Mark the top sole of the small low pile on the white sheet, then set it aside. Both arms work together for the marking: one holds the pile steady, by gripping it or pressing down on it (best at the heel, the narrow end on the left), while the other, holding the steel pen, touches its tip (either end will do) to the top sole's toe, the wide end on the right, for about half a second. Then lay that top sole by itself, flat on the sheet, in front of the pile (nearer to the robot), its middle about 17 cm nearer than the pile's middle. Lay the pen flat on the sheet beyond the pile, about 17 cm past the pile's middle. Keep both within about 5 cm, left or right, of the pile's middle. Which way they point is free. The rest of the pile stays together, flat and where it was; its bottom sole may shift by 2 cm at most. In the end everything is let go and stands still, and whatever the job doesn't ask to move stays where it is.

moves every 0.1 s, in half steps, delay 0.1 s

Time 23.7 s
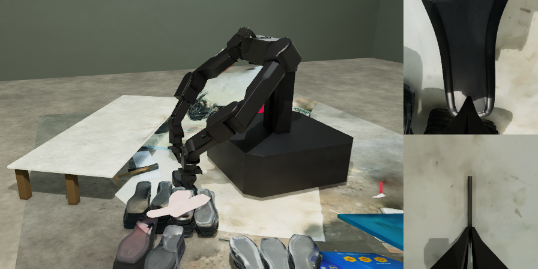C520 R469725737510598482412500452004e484612779 L487714639497600509596500530000e533610610

R500496496 L497502501
R500494494e502506494
R500494494e502506494 L499500502
R500492494e502506494
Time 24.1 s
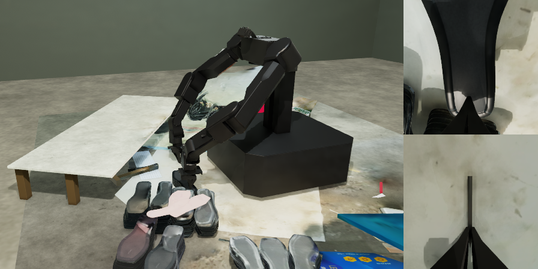C520 R469725737510598483412500452004e484612779 L487714639498600509596500530000e532610610

R501494496e501506492 L499498504
R501494496e501506492 L498498506
R500494494e501506492 L498498506
R500496494e501506492 L498498506
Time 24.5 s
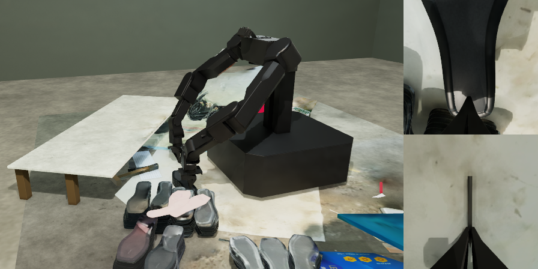C520 R469725737509598482412500452004e484612779 L487714639498600508596500529000e532610610

R500498494e501506492 L498498506
R500500494e501506492 L498498506
R500502496 L498498506
R500504494 L499498504
R500506496 L499500504
R501506498
R501508498
R503510499
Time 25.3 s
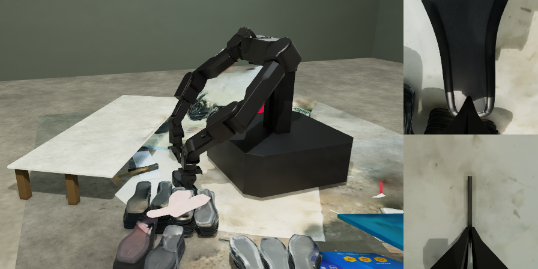C520 R469725737509598482412499452004e484612779 L487714639498600508596500529000e532610610

R503512497
R503512497
R503512497
R503508497 L500502500
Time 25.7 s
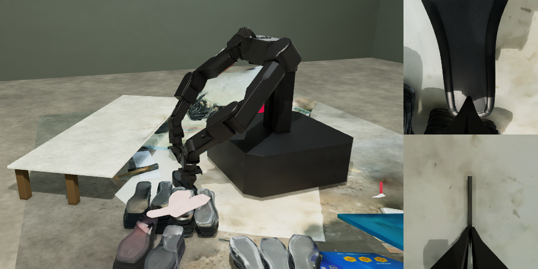C520 R469725737510598481412499452004e484612779 L487714639498600508596500529000e532610610

R503504499
R500476494503508499496
R498448489505514498496
R495426462511516493496
R496422437518520492496
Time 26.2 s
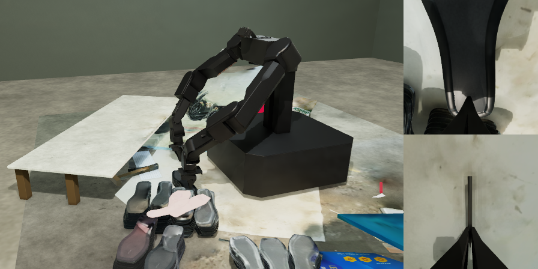C520 R471723737510598485410503457004e484611781 L487714639498600508596500529000e532610610

R485422403519516494496 L500502500
R492430388520512492496
R499438393523512489496
R496444407525516490496
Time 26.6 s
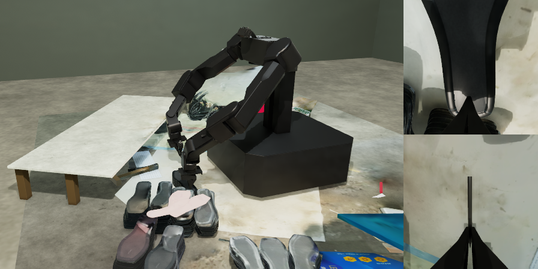C520 R472709726518598506405519474004e481609775 L487714639497600508596500529000e532610610

R484460415526520493496
R481472425525520494496
R483486447516514497496
R485496454511512498496
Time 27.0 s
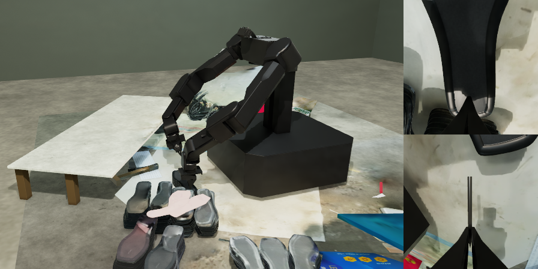C520 R473702711527594522405530488004e479610759 L487714639497600508596500530000e532610610

R483500464516514497496e496488424
R480500463516514497496e496484418
R482496462515506501496
R486500474510510502496
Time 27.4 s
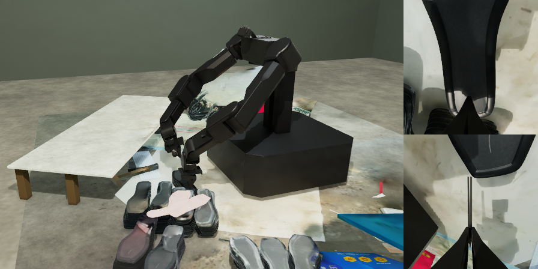C520 R473702705532591527406534497004e479610748 L487714639497600508596500530000e532610610

R487502483508508501496
R490500486507506498496e502486454 L500500500
R492500480507508498496e502486448
R483498483509502503496
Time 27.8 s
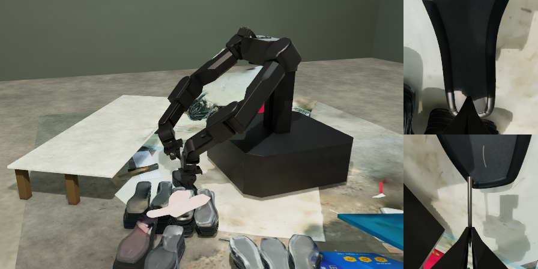C520 R473703701536588531407536505004e480610738 L487714639497600508596500530000e532610610

R483496481506506502496
R486496486506506502496
R488494491
R492494493
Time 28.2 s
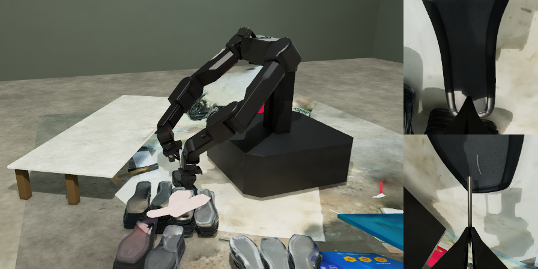C520 R472703698536587534407535508004e482609732 L487714639497600508596500530000e532610610

R492494493
R492494493
R492494493
R492494493
R494494493 L500498500
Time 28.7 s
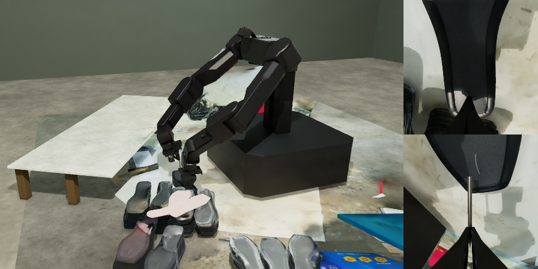C520 R472703698536587534407535509004e482609732 L487714639497600508596500530000e532610610

R494496493
R497498497
hold
hold
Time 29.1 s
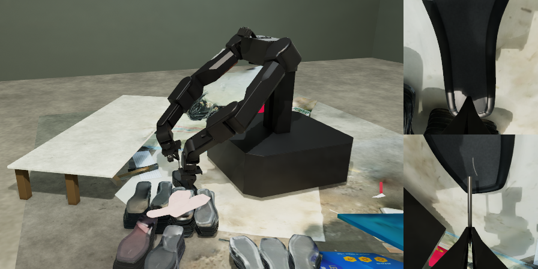C520 R471702697536587534407535509004e482609731 L487714639497600508596500530000e532610610

hold
R501506503497500501496
R501516503
R504522506
R503524510 L499498502
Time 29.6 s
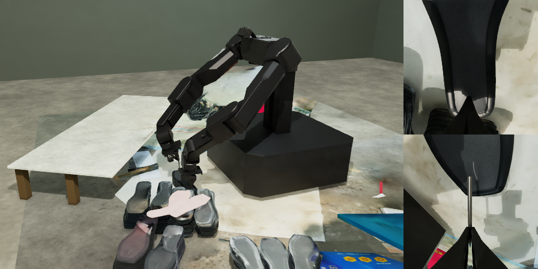C520 R471703697536588531407535509004e482609730 L487714639497600508596500530000e532610610

R504522506 L500498500
R506522507
R509520510
R511518510
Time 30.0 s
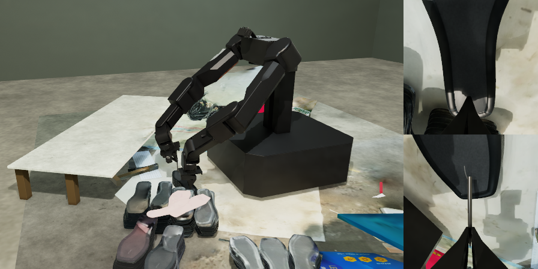C520 R469704696534589531406534508004e483609726 L487714639497600508596500530000e532610610

R511514510
R512514509
R512512507
R512516507
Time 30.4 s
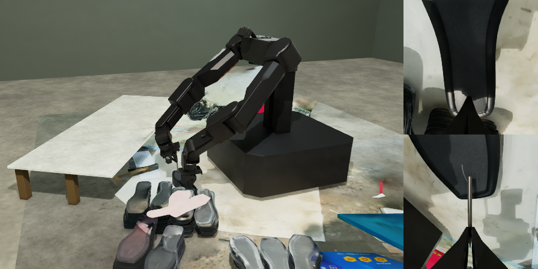C520 R469705696535588531406533509004e484609725 L487714639497600508596500529000e532610610

R500500500500500500496
R500500500 L501502503
hold
hold
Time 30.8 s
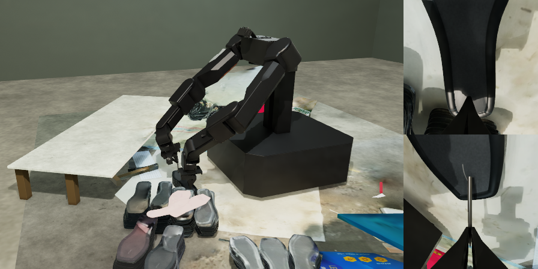C520 R470706697534588532406533509004e485610725 L487714639497600508596500529000e532610610

L500502500
hold
L500504500
L501504498
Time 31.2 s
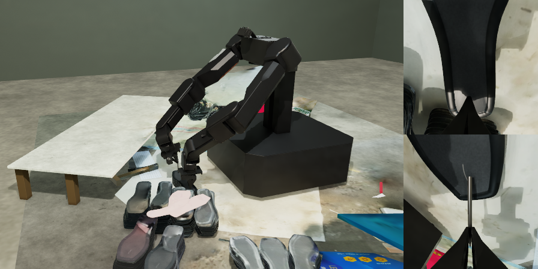C520 R470706697535588532406533509004e485610725 L487714639497600508596500529000e532610610

L498504499
L498506499
L500506500
L500504500
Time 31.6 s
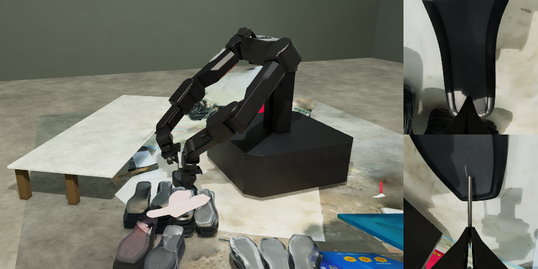C520 R470706697535588532406534508004e484610725 L487714640497600509596500530000e532610610

hold
R499502502
R499504502
R497504501
R497506501
R497506501
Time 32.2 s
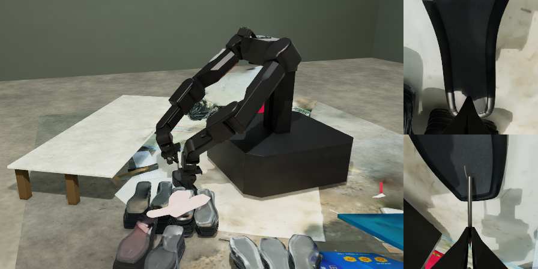C520 R470706697535589531406534508004e484610725 L487714640497600509596500530000e532610610

R499506502
R503506503 L500502500
R503506503
R503504503 L500500500
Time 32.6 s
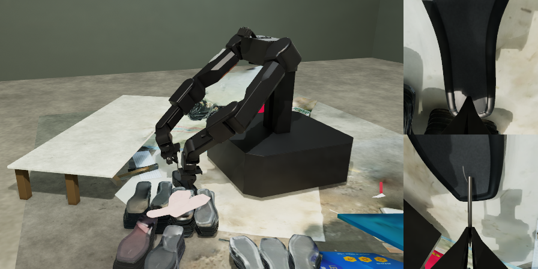C520 R469706697535589531406534508004e485610724 L487714640497600509596500529000e532610610

R503506503
R500500500
hold
L500498500
hold
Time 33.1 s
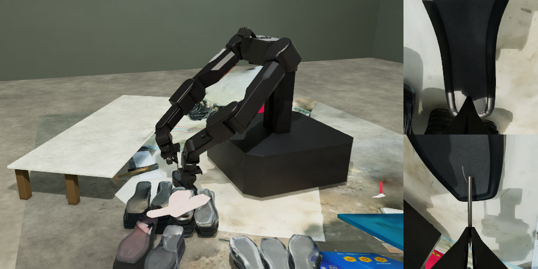C520 R469707697534588531406534508004e485610724 L487714640497600508596500529000e532610610

hold
hold
hold
L500496500
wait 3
L501498498
R504480512 L501476498500500500514
R508460524501498498496 L500454500500500500509
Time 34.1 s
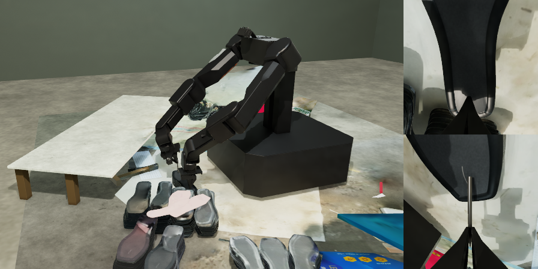C520 R469706697534588532406532510004e485610725 L487714640498600507596500529001e533609609

R506468513485486499496 L499430502508498503521
R503486480475480506496 L489414496509496505512
R502486454478480507496 L486428497508498507508
R506486449474478507496e487476495 L491454512518496509507
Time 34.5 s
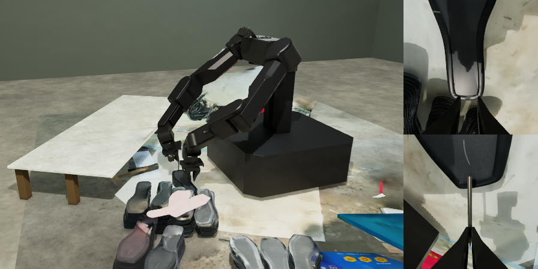C520 R471706701532590529405532505004e480609737 L488703640498599510595499531021e536605602

R496496458472478511496e485476501 L499470519526492510506
R498494465474472514496 L504470512528488510509
R497498469472478511496 L512476509528488510506
R500496470472476511496 L513480516529488508509
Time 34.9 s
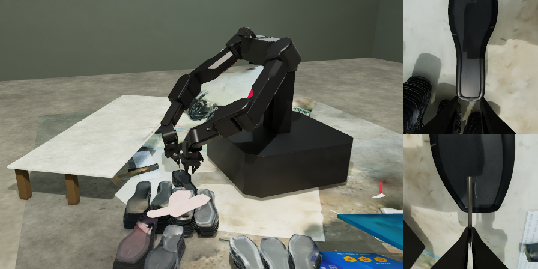C520 R471707692522597515404524486004e479607736 L486696643489596526594501535030e541603597

R499496468472478511496 L511478517529490508506
R503496463472476511496 L506480513524492509506
R502498465472476511496 L507484505517492506500
R511504459472478511496 L506494500508494503500
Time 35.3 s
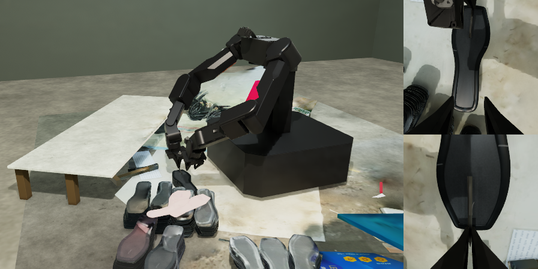C520 R471710686512599498406511469004e479607738 L488692647481589542591501541039e547604593

R515510459472478511496 L506498500
R520512475483486505496
R517510489496494500496
R517510495 L501498496
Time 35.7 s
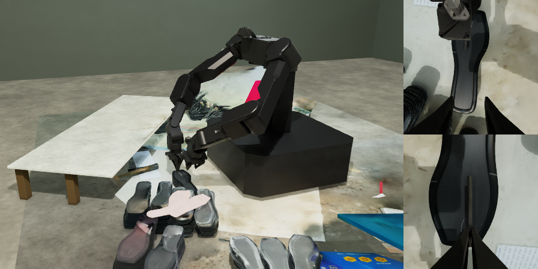C520 R470712681505599485409499459004e479607738 L488692647480588543591501542039e549604592

R515506495 L501498496
R504502495500496500514 L501500496
R499500497500498500512
R499498497500498500510
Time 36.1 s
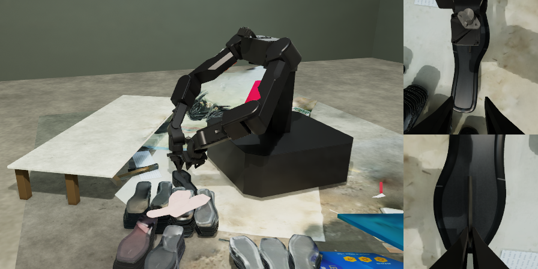C520 R472713680506599485409500459005e480608737 L488691647479588543591500542039e549604592

R501496496
R501496496
R501496496
R498474506500500500505
R497452514500500500505
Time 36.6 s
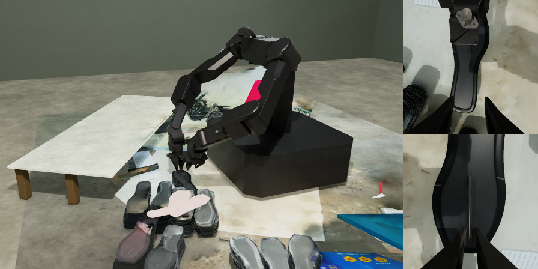C520 R472713681506599486409500458015e479608738 L488691647479588543591500542039e549604592

R503452539497504497527
R487460559496508500525
R494472564496508499515
R504480563499508497526 L493508512504500501500
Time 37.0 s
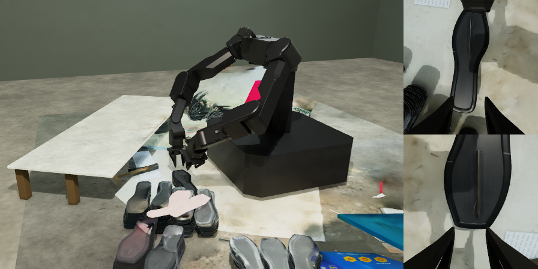C520 R472708688506599487408500460040e476605747 L488691647479588543591500542039e549604592

R508482560496508499524 L486518527508500503500
R510484561496508499514 L485526531506500502500
R506486570499510497525 L478534549508502503500
R505486568499510497524 L470538559511502506500
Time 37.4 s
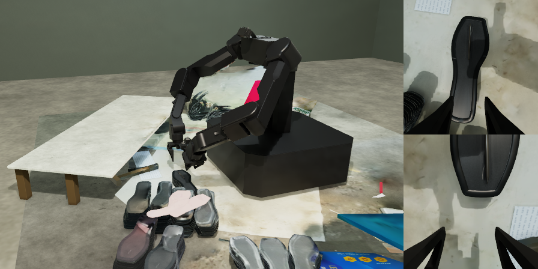C520 R471706703504599487406499467068e475603762 L487694651478585548590499543039e548607594

R508490565499508497515 L471542555509500505500
R513494552499506497514 L478550549
R514494537497504497513 L482554536500500500500
R513494524497504497508 L482550532500502500500
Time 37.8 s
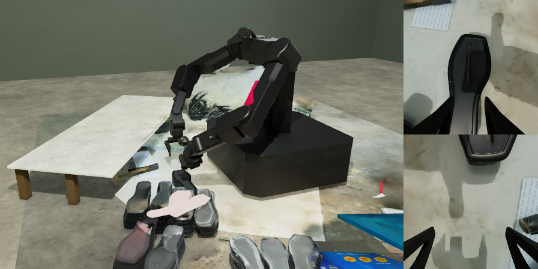C520 R470705715503599487404499472094e475600773 L481700662475580554590499543039e542612603

R510494521 L488544526
R509496512 L496532511
R509496505 L501528509
R509496499 L501528509
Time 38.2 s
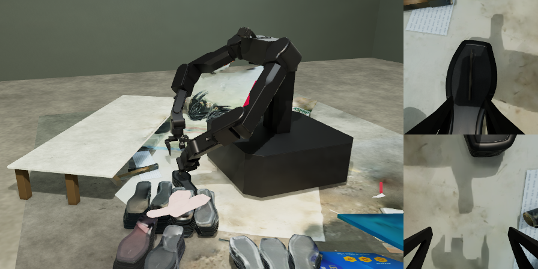C520 R470704718503599487404500474098e476600776 L478705666474579555590499544039e538616609

R509496499 L501530515
R509496499 L500526517
R509496499 L499524515
R506498502 L502520507
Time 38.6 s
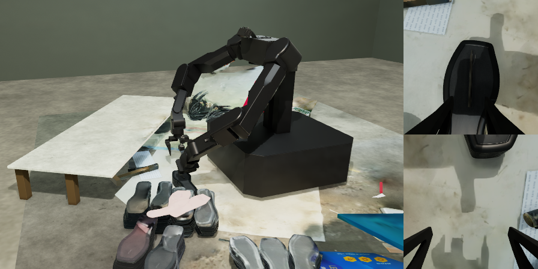C520 R471704718504599487404500474098e476600776 L477708668474579555590499544039e537617612

R503500503 L504522506
L507524505
L505524504
L505518504
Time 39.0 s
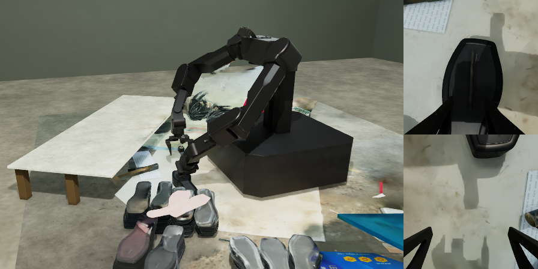C520 R472704718504599486404500474098e476600777 L477711668474579555590499544039e536618614

L505512504
L505510504
L505510504
L505510504
L504508506
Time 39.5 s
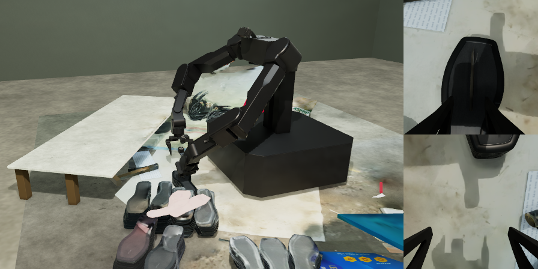C520 R472704718504599486404500474098e476600777 L477712668474580555590499544039e535618615

L504504508
L502502505
L502502501
hold
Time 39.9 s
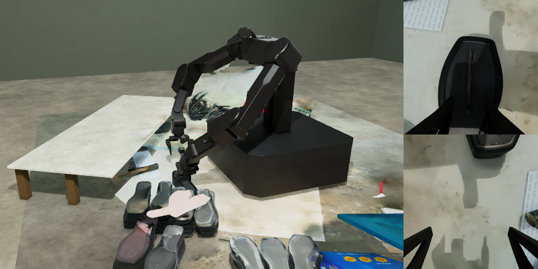C520 R472704718504599486404500474098e476600777 L477712669475580554590500543039e535618616

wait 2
L500504500
L498508499
L499512497
L499512497
L501510498
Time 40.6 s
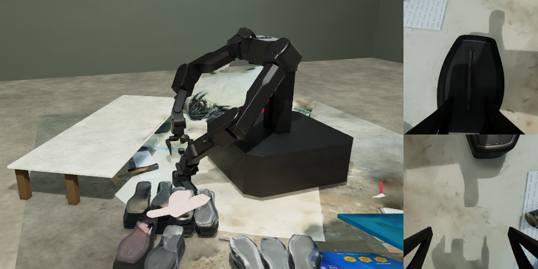C520 R472704718504599486404500474098e476600777 L477713669475580555591500542039e534619617

L503508499
L503504499
L503502499
L503500499499500502461
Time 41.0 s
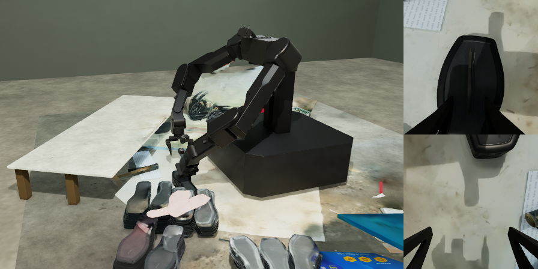C520 R472704718504599486404500474098e476600777 L477713669475579555591499542039e534619617

L503496499499500502461
L503498497500500500474
L499494497499498502495
L500496494
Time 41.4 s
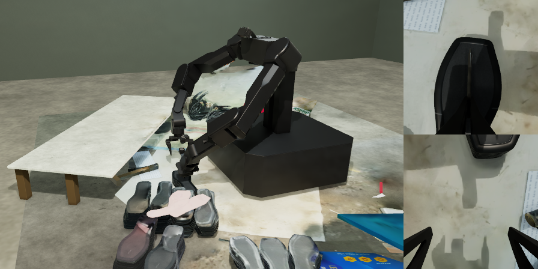C520 R472704718504599486404500474098e476600777 L477713670475580555591500542004e534619617

L501494496
L502494494
L502494494
L502498494
L501502496
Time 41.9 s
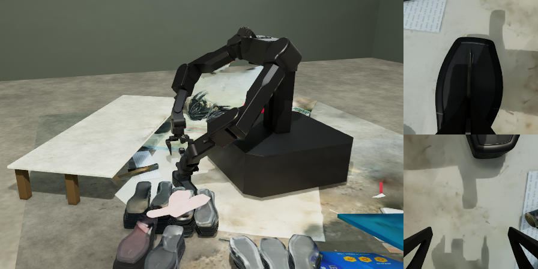C520 R472704718504599486404500474098e476600777 L477713670475580554591500542004e534619617

L501506496
L500500500
L500500500500500500497
hold
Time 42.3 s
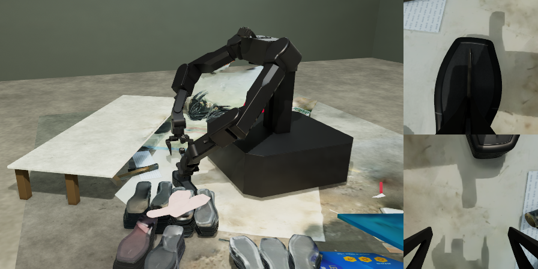C520 R472704718504599486404500474098e476600777 L478713670474579555591500542004e535619616

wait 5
L496484499500490500497
L494466498500482500497
L488462493506472502497
L479468488505468504497
L471480492506464502497
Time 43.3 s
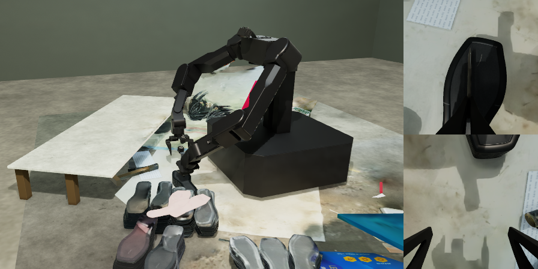C520 R472704718504599486403500474098e476600777 L476710667467581548584502555004e539620613

L470486495508464503497
L469492486506464502497
L467492486506464502497
L464490489506464502497
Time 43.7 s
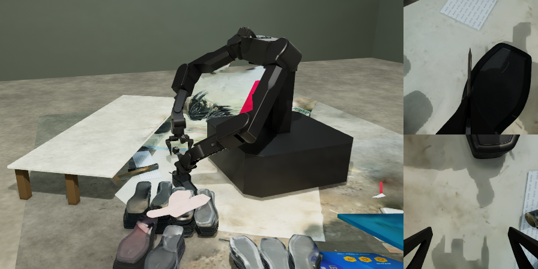C520 R472704718504599486403500474098e476600777 L470710663454580539567502575004e544624612

L465490491506464502497
L464490500508466503497
L464490500508466503497
L464494493506464502497
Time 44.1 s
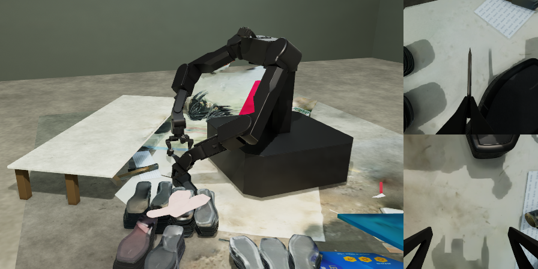C520 R472704718504599486403500474098e476600777 L464710658445579526546502589004e546627615

L464496487504462501497
L466502483504462500497
L468502484504462500497
L467502479504462500497
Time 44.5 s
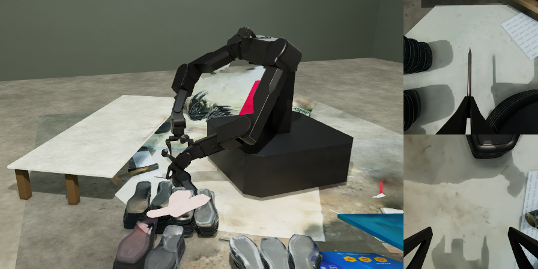C520 R472704718504599486403500474098e476600777 L458709655439578514525502597004e546630619

L468504482504464500497
L468530478502462501497
L467554475504462500497
L480544480501474496497
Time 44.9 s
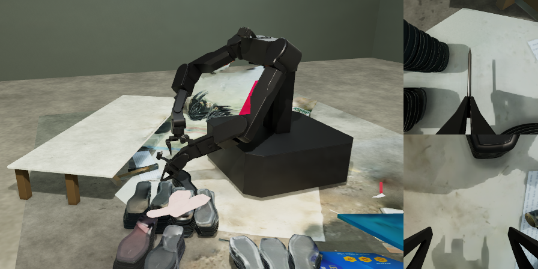C520 R472704718504599486403500474098e476600777 L452712651436577498497500600004e541632628

L483534470498480495497
L473526463499480502497
L481528463499482497497
L494520487500490496497
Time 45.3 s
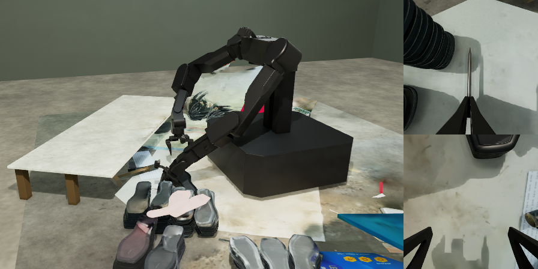C520 R472704718504599486403500474098e476600777 L449721648437577491486500599004e534630640

L500508487501494498514
L501504481499494497513
L493494489500496500511
L493494485
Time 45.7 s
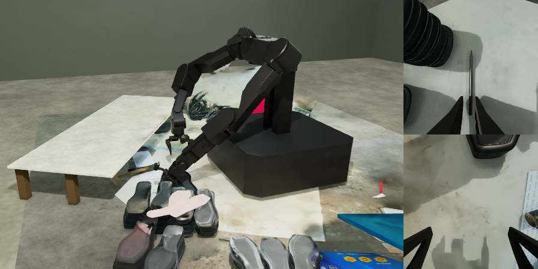C520 R472704718504599486403500474098e476600777 L449723648438578489484501599015e529628645

L488488498
L489488496
L491464501
L495442507
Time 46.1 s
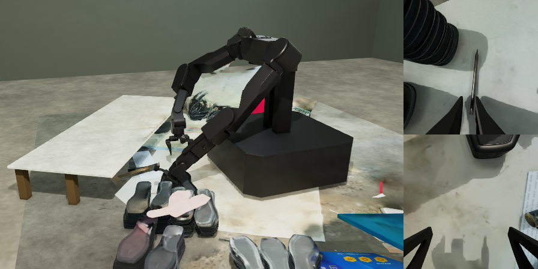C520 R472704718504599486403500474098e476600777 L450723647439578488483501599015e529628645

L500422511504506508515
L517426519502506505515
L512428530504508508509
L509424533504510508518
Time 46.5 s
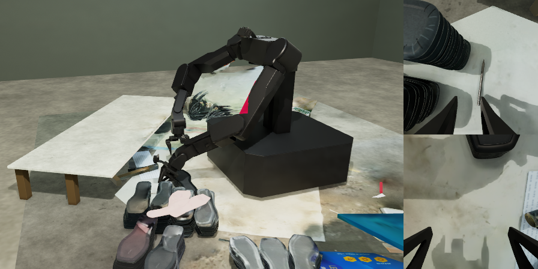C520 R472704718504599486403500474098e476600777 L450710645440579486479501598029e540631630

L515424523500506504517
L520434514499506502510
R499500480502500501500 L528436510500510500519
R498502459504498501500 L535436502498510499518
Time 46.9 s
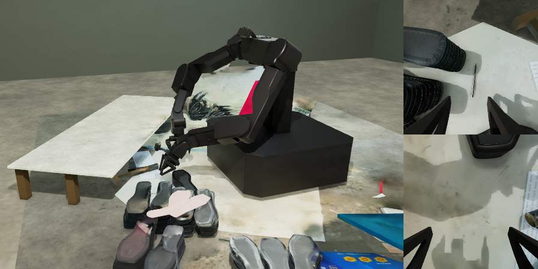C520 R472704718504599486403500474098e476600777 L452697647439578488480499598046e545631623

R498502448504498501500 L534440495498510499511
R495502426503498503500 L539452487500514496516
R484502426507498505500 L543454482500520494515
R481504418509498505500 L546456468498520493509
